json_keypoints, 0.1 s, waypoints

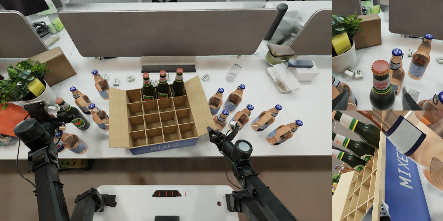R 305 -196 153, 84 49 -24, 9 -56 -82, 4. L 325 449 293, 90 28 -35, 29 -96 0, 55. Camera -8 2 896, 48 0 -87, 0 -100 0
{"right": {"points": [205.1, -255.2, 182.7, 304.3, -189.4, 163.3, 306.5, -202.9, 143.6]}, "left": {"points": [218.0, 416.1, 334.6, 336.5, 413.2, 292.8, 314.4, 485.1, 292.7]}}

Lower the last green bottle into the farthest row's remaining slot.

{"right": {"points": [205.1, -255.0, 183.2, 304.6, -190.5, 161.8, 306.3, -201.8, 145.3]}, "left": {"points": [234.1, 421.2, 323.6, 353.0, 417.9, 282.4, 330.7, 490.6, 282.3]}}
